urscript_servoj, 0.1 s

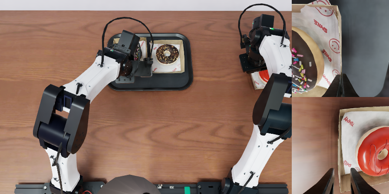R joints -11 125 100 -57 16 -20, 435 -388 70, 8 -30 -95, 11 -94 31, 19. L joints -24 115 83 -36 -3 67, 429 82 64, 36 -9 -93, -93 -2 -36, 1. Camera 2 21 890, 36 -1 -93, 0 -100 1
servoj([-0.1867, 2.1803, 1.7496, -0.9912, 0.2774, -0.3415]) # right
rq_move(203) # right
servoj([-0.4183, 2.0076, 1.4483, -0.6302, -0.0585, 1.1771]) # left
rq_move(252) # left

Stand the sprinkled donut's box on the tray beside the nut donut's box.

servoj([-0.1867, 2.1806, 1.7502, -0.9912, 0.2779, -0.3401]) # right
rq_move(202) # right
servoj([-0.4333, 1.9992, 1.4650, -0.6192, -0.0871, 1.1722]) # left
rq_move(255) # left
